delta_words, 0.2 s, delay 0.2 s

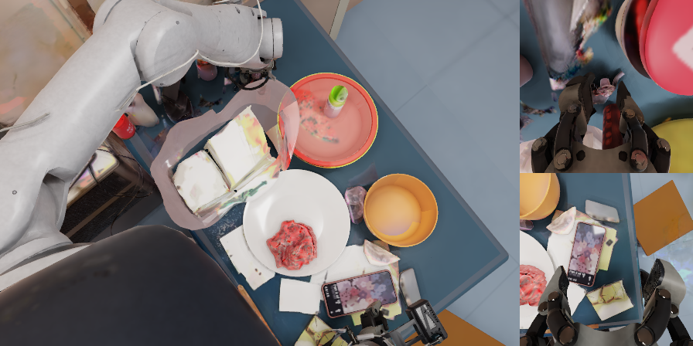R 257 875 -117, 51 82 26, 46 0 -89, 101. L -10 1007 486, -2 98 18, 100 1 7, 27. Camera 1032, 0 98 22, 100 0 0

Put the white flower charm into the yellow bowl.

R right 0 open 1 L right 34 up 85 near 5 tipaway 1 cw 13 close 27
